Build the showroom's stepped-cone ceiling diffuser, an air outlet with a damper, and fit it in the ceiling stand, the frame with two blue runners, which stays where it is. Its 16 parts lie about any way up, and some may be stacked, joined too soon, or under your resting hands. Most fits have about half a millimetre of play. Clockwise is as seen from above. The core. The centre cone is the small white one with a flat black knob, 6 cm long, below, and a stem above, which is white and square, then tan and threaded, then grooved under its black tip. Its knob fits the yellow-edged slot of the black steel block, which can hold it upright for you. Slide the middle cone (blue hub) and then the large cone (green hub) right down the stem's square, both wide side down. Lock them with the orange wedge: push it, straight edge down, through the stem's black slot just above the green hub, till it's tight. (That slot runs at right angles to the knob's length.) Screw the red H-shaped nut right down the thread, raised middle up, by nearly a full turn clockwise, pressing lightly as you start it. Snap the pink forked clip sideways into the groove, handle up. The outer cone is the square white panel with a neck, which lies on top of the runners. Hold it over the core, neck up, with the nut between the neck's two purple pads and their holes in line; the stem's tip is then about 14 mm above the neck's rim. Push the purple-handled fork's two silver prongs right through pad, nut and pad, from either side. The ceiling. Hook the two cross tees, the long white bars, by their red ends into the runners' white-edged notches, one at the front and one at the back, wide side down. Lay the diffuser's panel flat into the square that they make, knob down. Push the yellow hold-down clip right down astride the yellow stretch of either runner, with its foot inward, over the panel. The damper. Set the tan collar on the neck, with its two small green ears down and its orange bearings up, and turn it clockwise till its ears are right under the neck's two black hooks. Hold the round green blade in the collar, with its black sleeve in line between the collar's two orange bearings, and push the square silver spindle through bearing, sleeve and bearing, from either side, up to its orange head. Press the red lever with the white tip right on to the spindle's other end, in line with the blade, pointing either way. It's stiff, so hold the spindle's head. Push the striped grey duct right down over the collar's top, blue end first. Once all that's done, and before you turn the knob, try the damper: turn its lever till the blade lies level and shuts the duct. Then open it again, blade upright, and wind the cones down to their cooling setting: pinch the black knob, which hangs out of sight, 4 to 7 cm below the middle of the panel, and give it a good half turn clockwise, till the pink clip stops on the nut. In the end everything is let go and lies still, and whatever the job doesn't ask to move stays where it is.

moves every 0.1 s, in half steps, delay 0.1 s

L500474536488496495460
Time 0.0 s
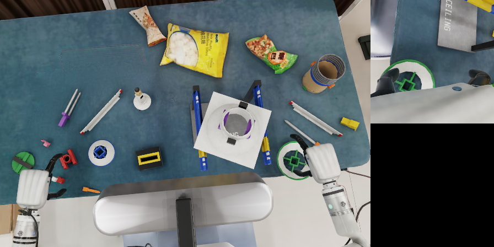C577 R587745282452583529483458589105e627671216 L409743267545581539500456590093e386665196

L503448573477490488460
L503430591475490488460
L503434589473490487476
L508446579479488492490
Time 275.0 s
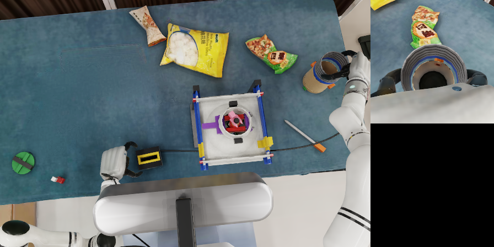C577 R622743354452577542566500575091e599656259 L462765279563576514479500598083e402691223

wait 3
R522466480500502498490 L472464497498494500505
R544432458 L446428497498488502505
R559440452503504494490 L428432501500482504500
R553476447 L428456499500482504500
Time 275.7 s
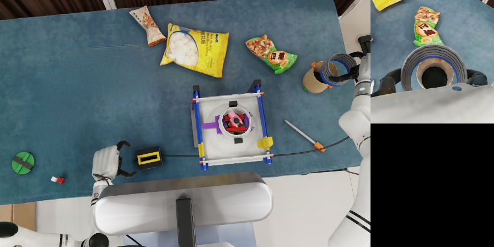C577 R630734348454578543567499574091e603649255 L454755279561577518472500596084e398685222

R542502442 L428468495498484504500
R531496467 L456480498498490502500
R527510467 L452492497498490502500
R526528456 L440498496498486502500
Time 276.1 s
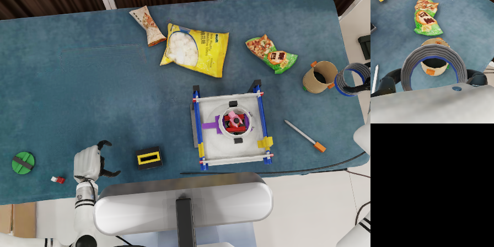C577 R635735340453577543567499575091e609647249 L444751278559578521464502593084e394678219

R540538442 L422498494497482506500
R523522466 L452498497500488502500
R513532473 L452500497500488502500
R511546471500498500490 L440500496498486502500
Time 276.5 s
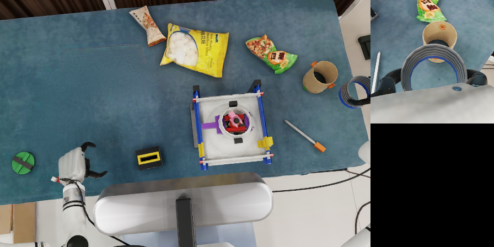C577 R640741332454578543567499574091e614651245 L432750277555579526455501589084e391674216

R518564460 L424500495498482504500
R512536477 L452500497498490504500
R508538483 L452500497498490502500
R506552484502498500490 L438500496498486502500
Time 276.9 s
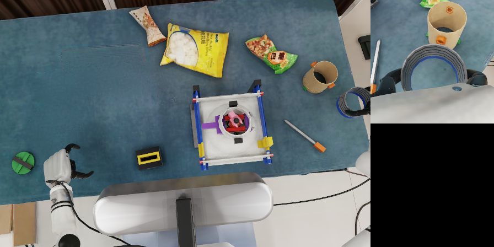C577 R643750326454578542566499575091e617659243 L421750277552580530447502585084e389669212

R505572472 L420500494498482504500
R502544484 L452500497500488502500
R503526494 L452500497498490504500
R504522500502500500490 L440504496498486502500
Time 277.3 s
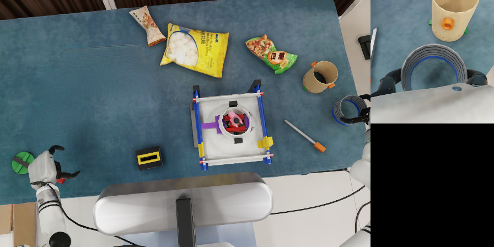C577 R643761323453578541566500575091e617668242 L409750276547582533439502579084e387665210

R501532494 L422504494498482504500
R501522494 L454502495498488502500
R500514498 L454506497500490502500
R502512500 L442512496500486502500
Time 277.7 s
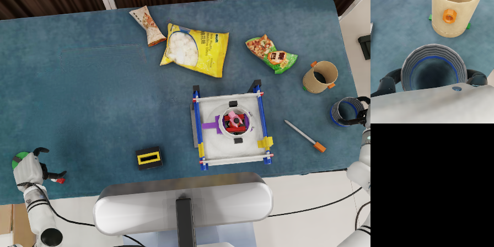C577 R644765322453578542566500575091e617672241 L398751276542583537432502573084e387662208

R498518498 L424516493498482504500
R500514498 L456510496498490502500
R500508500 L456514496498490502500
R502506500 L444522497498486502500
